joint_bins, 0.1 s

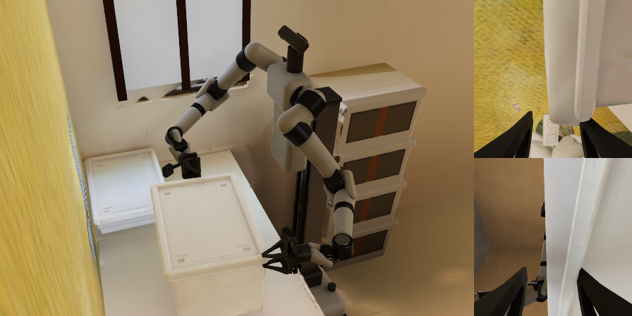R joints -31 31 -49 -79 97 58 -41, 385 58 284, -13 99 1, 1 1 -100, 44. L joints 29 37 60 -83 -52 -70 4, 311 534 283, 98 -20 -8, -8 1 -100, 42. Camera 756 1497 1381, -28 -78 -56, -94 34 0

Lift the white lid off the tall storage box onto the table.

128 127 128 128 128 128 129 127 128 127 128 126 128 129 127 107
